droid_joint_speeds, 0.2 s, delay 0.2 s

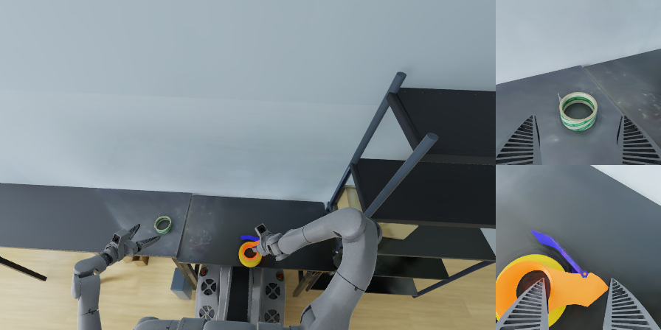R joints 43 -28 -156 -135 132 0 -34, 436 -105 56, 38 14 -92, 54 -84 10, 91. L joints 115 32 -46 -113 -15 37 -60, 453 463 100, 75 -34 -57, -42 -91 0, 119. Camera -42 -37 1285, 62 1 -78, 4 -100 1

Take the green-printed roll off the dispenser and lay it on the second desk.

[-0.22, 0.09, 0.25, 0.74, 0.01, -0.47, 0.28, 0.57, 0.00, -0.01, 0.00, -0.01, 0.00, -0.01, 0.00, 0.00]
